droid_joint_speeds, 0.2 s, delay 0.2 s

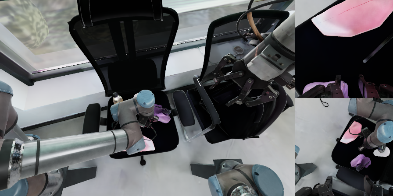R joints 102 -112 87 -66 -79 69, 258 -259 643, -2 17 -98, 83 56 8, 61. L joints 19 -61 101 -132 -89 -46, 327 -43 206, 3 -4 -100, 41 91 -3, 36. Camera 88 -30 950, 47 -2 -88, -3 -100 0

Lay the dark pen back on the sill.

[0.00, 0.00, 0.00, 0.00, 0.00, 0.00, 0.30, 0.06, -0.05, 0.47, -0.51, -0.02, 0.93, 0.59]
